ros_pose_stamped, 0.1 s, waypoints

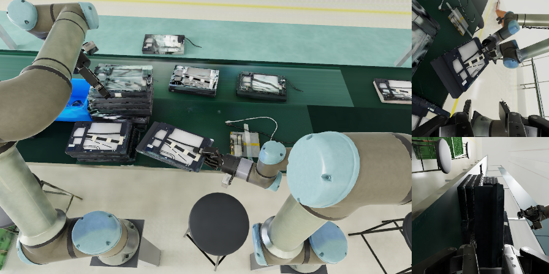R 315 61 117, 38 92 -9, 4 8 100, 28. L 441 390 293, -56 -67 -50, -52 -19 84, 41. Camera -110 32 927, 52 0 -85, 3 -100 2
right_pose: {position: {x: 0.3153, y: 0.0612, z: 0.1173}, orientation: {x: 0.144, y: 0.725, z: 0.661, w: 0.129}}
right_gripper: {position: 0.0278}
left_pose: {position: {x: 0.4405, y: 0.3902, z: 0.2927}, orientation: {x: 0.765, y: -0.405, z: -0.105, w: 0.490}}
left_gripper: {position: 0.0413}

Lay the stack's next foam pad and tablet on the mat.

right_pose: {position: {x: 0.3935, y: 0.0379, z: 0.1059}, orientation: {x: 0.163, y: 0.763, z: 0.612, w: 0.131}}
right_gripper: {position: 0.0000}
left_pose: {position: {x: 0.4621, y: 0.2997, z: 0.3047}, orientation: {x: 0.724, y: -0.238, z: -0.134, w: 0.633}}
left_gripper: {position: 0.0418}
